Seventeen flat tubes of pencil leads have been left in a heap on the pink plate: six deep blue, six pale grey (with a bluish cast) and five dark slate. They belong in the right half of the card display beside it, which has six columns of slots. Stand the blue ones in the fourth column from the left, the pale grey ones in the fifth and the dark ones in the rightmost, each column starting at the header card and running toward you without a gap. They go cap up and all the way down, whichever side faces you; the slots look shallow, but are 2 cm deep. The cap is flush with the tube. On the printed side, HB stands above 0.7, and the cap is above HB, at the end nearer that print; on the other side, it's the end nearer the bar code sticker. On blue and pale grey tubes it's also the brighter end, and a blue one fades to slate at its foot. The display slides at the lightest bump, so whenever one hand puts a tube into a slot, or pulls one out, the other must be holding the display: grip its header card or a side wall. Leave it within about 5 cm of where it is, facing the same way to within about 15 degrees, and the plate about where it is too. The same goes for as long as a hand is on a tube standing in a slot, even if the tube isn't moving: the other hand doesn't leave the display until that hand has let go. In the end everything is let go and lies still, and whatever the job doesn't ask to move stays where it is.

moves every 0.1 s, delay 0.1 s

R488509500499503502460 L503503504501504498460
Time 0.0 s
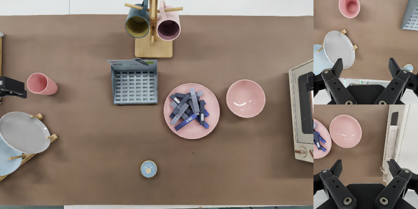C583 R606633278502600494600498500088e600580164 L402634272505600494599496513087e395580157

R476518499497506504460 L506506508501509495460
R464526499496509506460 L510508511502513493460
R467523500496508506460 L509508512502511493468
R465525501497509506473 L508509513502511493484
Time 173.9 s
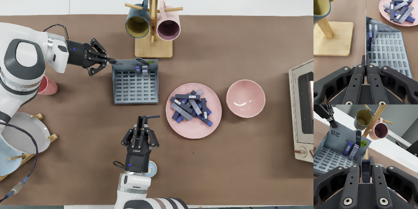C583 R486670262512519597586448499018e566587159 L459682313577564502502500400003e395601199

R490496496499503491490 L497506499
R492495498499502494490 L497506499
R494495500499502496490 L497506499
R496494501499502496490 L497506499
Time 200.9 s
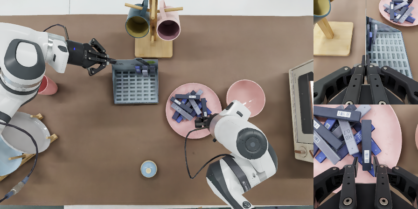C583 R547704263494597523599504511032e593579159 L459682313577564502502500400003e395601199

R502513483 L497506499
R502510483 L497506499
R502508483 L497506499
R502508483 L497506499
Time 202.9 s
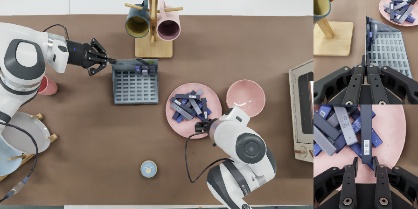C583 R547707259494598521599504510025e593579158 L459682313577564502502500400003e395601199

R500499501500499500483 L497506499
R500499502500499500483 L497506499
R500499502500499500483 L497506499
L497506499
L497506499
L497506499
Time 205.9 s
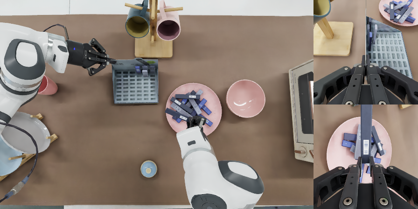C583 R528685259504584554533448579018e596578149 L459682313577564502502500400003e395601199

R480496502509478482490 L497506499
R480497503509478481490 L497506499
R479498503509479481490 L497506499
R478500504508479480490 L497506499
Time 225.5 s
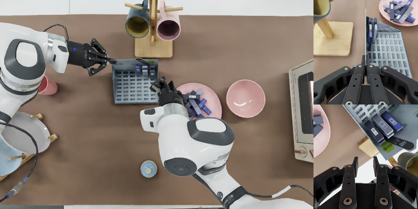C583 R508677294496572569423454544032e581585171 L459682313577564502502500400003e395601199

R530512485482515512500 L497506499
R530513485481515511500 L497506499
R530514484481516509500 L497506499
R531514484480516508500 L497506499
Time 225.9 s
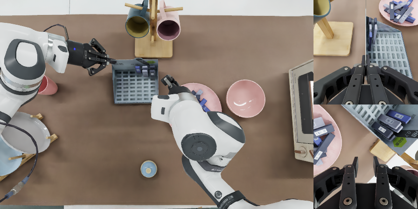C583 R514679293493584554438454563032e583584171 L459682313577564502502500400003e395601199

R530514483480517507500 L497506499
R529514485480517506500 L497506499
R528513487479518505500 L497506499
R527513488479518505500 L497506499
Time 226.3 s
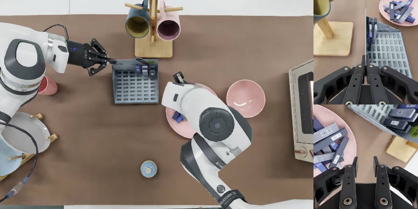C583 R521682290492592538454463581032e585584171 L459682313577564502502500400003e395601199

R525513490479518504500 L497506499
R524515491479518504500 L497506499
R522518493478519503500 L497506499
R521520495478519502500 L497506499
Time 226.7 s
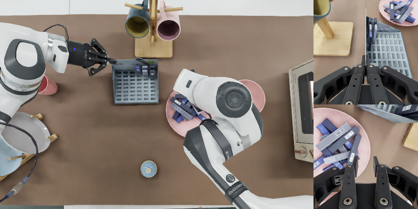C583 R528683286491597521472478593032e586584172 L459682313577564502502500400003e395601199

R521522497477521501500 L497506499
R521524498477522501500 L497506499
R521525498477523500500 L497506499
R522526498477523498500 L497506499
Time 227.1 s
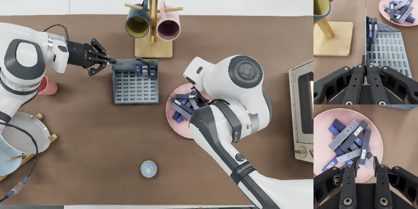C583 R533687284490599502488497599032e586587177 L459682313577564502502500400003e395601199

R519531499480520497500 L497506499
R515533500483516497500 L497506499
R511529500488512497500 L497506499
R508527499491509497500 L497506499
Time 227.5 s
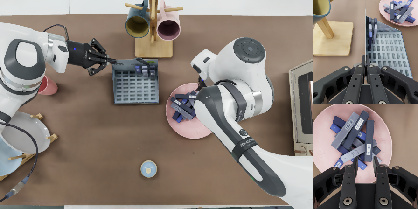C583 R538693284489598487503514599032e585591184 L459682313577564502502500400003e395601199

R507524498494507497500 L497506499
R506521497495506498500 L497506499
R506516498496505498500 L497506499
R506515499497505498500 L497506499
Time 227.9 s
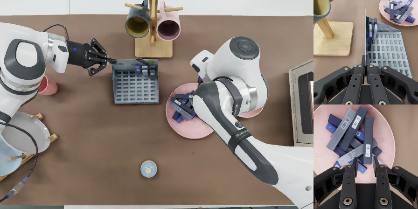C583 R538699284489598483505517598032e585593188 L459682313577564502502500400003e395601199

R506516500497505498500 L497506499
R506518500497505498500 L497506499
R506517500497505498500 L497506499
R506518500498505498500 L497506499
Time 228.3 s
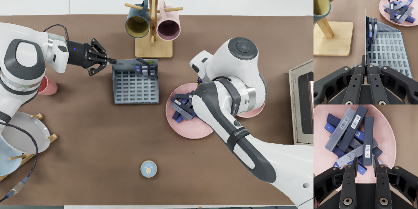C583 R538700284489598483506518598032e584594189 L459682313577564502502500400003e395601199

R506518499498505498500 L497506499
R506516499498505498500 L497506499
R507514498497505498500 L497506499
R507512497497505498500 L497506499
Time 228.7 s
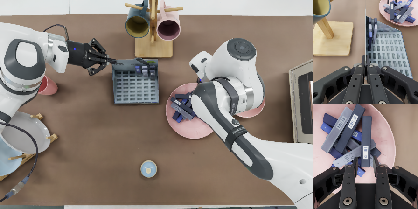C583 R538703284489598483506518598032e584594190 L459682313577564502502500400003e395601199

R507511497497505498500 L497506499
R507510497498505498500 L497506499
R507510497498505498500 L497506499
R506509497498504498500 L497506499
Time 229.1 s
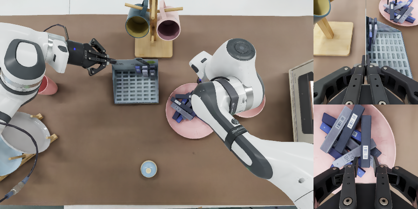C583 R538703284489598483507518598032e584595190 L459682313577564502502500400003e395601199

R504507497498502498500 L497506499
R503504498 L497506499
R501501498 L497506499
R501498499 L497506499
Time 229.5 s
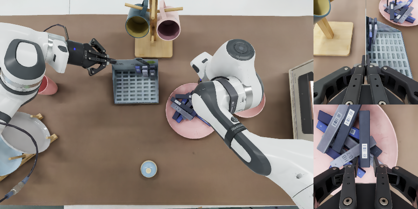C583 R539706284489598481510520597032e584595191 L459682313577564502502500400003e395601199

R501497499 L497506499
R501497499 L497506499
R502497500 L497506499
R502498500 L497506499
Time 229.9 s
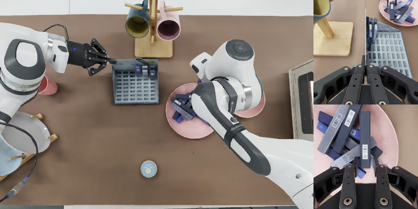C583 R539706284489598481510520597032e584595191 L459682313577564502502500400003e395601199

R503498500 L497506499
R503498500 L497506499
R502497500 L497506499
R501497500 L497506499
